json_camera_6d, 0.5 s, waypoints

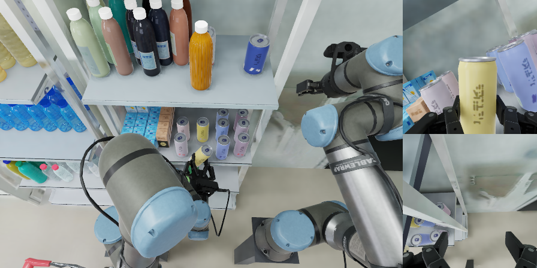R 358 -128 740, 0 5 100, 100 6 0, 88. L -6 99 991, 3 -85 53, 90 25 35, 54. Camera 983, 1 -53 -85
{"right": {"position": [0.358, -0.128, 0.740], "rotation": [0.061, -0.997, 0.047, 0.998, 0.060, -0.004], "gripper": 0.088}, "left": {"position": [-0.006, 0.099, 0.991], "rotation": [0.432, -0.467, -0.771, 0.901, 0.255, 0.351], "gripper": 0.054}}

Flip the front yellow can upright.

{"right": {"position": [0.358, -0.128, 0.740], "rotation": [0.061, -0.997, 0.047, 0.998, 0.060, -0.004], "gripper": 0.088}, "left": {"position": [-0.004, 0.053, 1.036], "rotation": [0.008, -0.528, -0.849, 0.999, 0.032, -0.010], "gripper": 0.014}}
